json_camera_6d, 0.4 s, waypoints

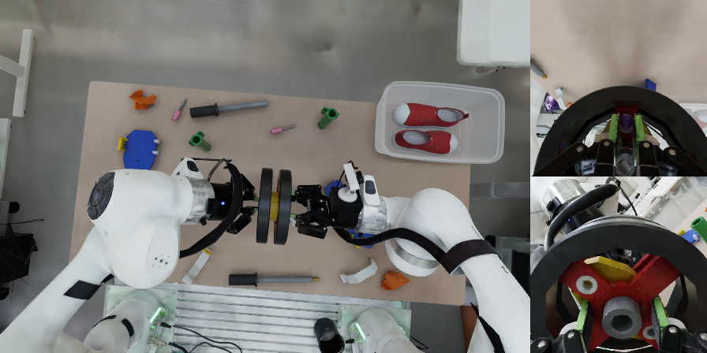R 37 69 607, -100 -9 0, 6 -67 74, 59. L -18 66 638, 63 9 77, 9 -100 5, 13. Camera 819, 0 -5 -100
{"right": {"position": [0.037, 0.069, 0.607], "rotation": [0.064, -0.734, -0.676, 0.059, -0.674, 0.736], "gripper": 0.059}, "left": {"position": [-0.018, 0.066, 0.638], "rotation": [-0.770, -0.039, 0.637, 0.087, -0.995, 0.045], "gripper": 0.013}}

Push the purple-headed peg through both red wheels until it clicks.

{"right": {"position": [0.036, 0.069, 0.606], "rotation": [0.063, -0.734, -0.677, 0.057, -0.674, 0.736], "gripper": 0.018}, "left": {"position": [-0.013, 0.067, 0.637], "rotation": [-0.768, -0.037, 0.640, 0.086, -0.995, 0.046], "gripper": 0.028}}
